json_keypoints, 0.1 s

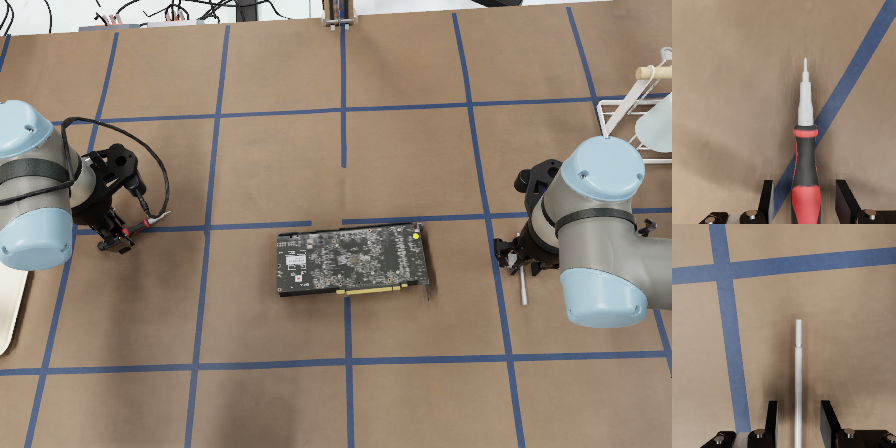R 454 -292 14, 0 0 -100, -8 -100 0, 30. L 541 384 15, 0 -1 -100, -87 -50 0, 43. Camera 180 -19 810, 42 3 -91, -2 -100 -5
{"right": {"points": [453.7, -292.3, 134.0, 455.9, -267.3, 14.0, 451.8, -317.6, 14.1]}, "left": {"points": [541.4, 385.1, 134.6, 514.1, 368.7, 14.7, 568.8, 400.0, 14.5]}}

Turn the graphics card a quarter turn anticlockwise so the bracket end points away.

{"right": {"points": [452.7, -292.2, 132.9, 455.4, -267.5, 12.8, 451.3, -317.3, 12.9]}, "left": {"points": [540.7, 385.8, 134.9, 513.5, 369.6, 15.0, 567.6, 400.6, 14.7]}}
